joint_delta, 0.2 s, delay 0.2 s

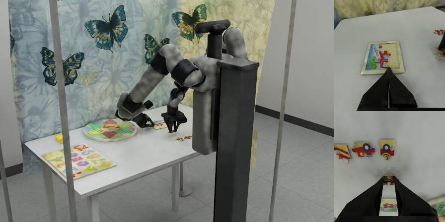R joints -73 34 -102 -102 -31 -8 -52, 313 -59 29, -1 -1 -100, 18 98 -1, 27. L joints -31 20 -47 -64 6 -14 -62, 461 -41 16, -14 -82 -55, -98 21 -6, 0. Camera -1113 1165 818, 72 -60 -34, -64 -77 0

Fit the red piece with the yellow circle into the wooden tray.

R515485557643491369524494 L508503491510492509498500
